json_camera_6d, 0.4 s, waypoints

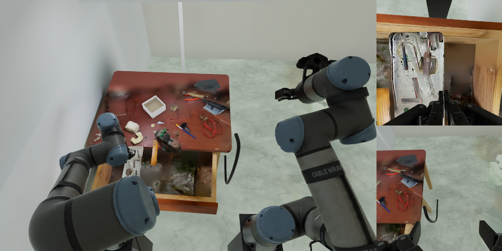R 366 -94 814, 3 7 100, 100 4 -3, 88. L -303 167 1101, -1 59 81, -100 -2 0, 5. Camera 1068, -2 -56 -83
{"right": {"position": [0.366, -0.094, 0.814], "rotation": [0.045, -0.996, 0.072, 0.999, 0.043, -0.032], "gripper": 0.088}, "left": {"position": [-0.303, 0.167, 1.101], "rotation": [-0.015, 0.806, -0.592, -1.000, -0.019, -0.001], "gripper": 0.005}}

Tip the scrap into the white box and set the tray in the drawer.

{"right": {"position": [0.366, -0.094, 0.814], "rotation": [0.045, -0.996, 0.072, 0.999, 0.043, -0.032], "gripper": 0.088}, "left": {"position": [-0.320, 0.086, 1.124], "rotation": [0.252, 0.788, -0.562, -0.968, 0.206, -0.145], "gripper": 0.000}}
